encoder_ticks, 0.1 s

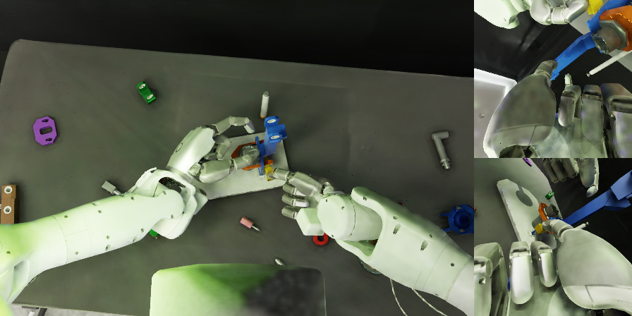R joints 51 -50 9 97 12 -27 -14, 433 -68 64, 35 93 -16, 1 16 99, 10, tips -46 -82 194, -45 -100 194, -29 -73 101, -9 -77 96, 10 -85 87. L joints 74 -37 -21 88 -37 -44 21, 473 -27 159, 18 -94 -28, 98 19 0, 34, tips -46 75 196, -45 117 195, -23 80 98, -2 81 92, 15 86 84. Camera 175 2 1053, 28 0 -96, 0 -100 0
2623,1481,2153,3153,2186,1746,1886,10,-46,-82,194,-45,-100,194,-29,-73,101,-9,-77,96,10,-85,87,2892,1629,1813,3054,1626,1552,2286,34,-46,75,196,-45,117,195,-23,80,98,-2,81,92,15,86,84

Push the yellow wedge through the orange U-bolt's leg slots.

2625,1484,2154,3149,2187,1747,1883,0,-46,-82,194,-45,-100,194,-29,-73,101,-9,-77,96,10,-85,87,2892,1629,1813,3054,1626,1552,2286,36,-46,75,196,-45,116,195,-23,80,98,-2,81,92,15,86,84
